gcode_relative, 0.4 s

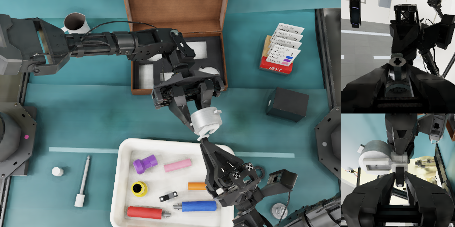R -47 -71 197, 86 52 5, -8 22 -97, 12. L 4 -53 193, -95 -30 0, 29 -93 -21, 24. Camera -159 -11 792, 30 3 -95, 2 -100 -2

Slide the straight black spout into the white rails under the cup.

T1 G91 G1 X6.1 Y0.4 Z6.4 A0.7 B0.5 C-0.1 S0.0
T2 G91 G1 X0.3 Y0.0 Z0.3 A0.0 B0.0 C0.0 S0.0
